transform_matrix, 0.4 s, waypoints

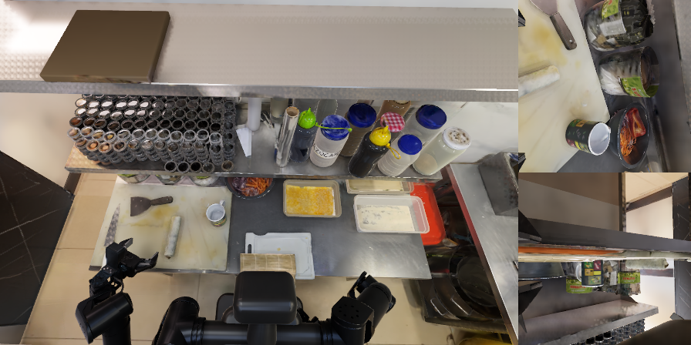R 98 -87 27, 72 69 0, 0 0 100, 39. L 259 428 236, 76 -32 -57, -41 -91 -3, 107. Camera 75 9 1210, 45 1 -89, 3 -100 0
right matrix: -0.693 0.002 0.721 0.098 0.721 0.002 0.693 -0.087 0.000 1.000 -0.003 0.027; gripper: 0.039
left matrix: 0.507 -0.407 0.760 0.259 -0.256 -0.913 -0.318 0.428 0.823 -0.033 -0.567 0.236; gripper: 0.107

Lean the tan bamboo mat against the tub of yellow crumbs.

right matrix: -0.690 0.006 0.724 0.100 0.724 0.002 0.690 -0.079 0.002 1.000 -0.006 0.017; gripper: 0.044
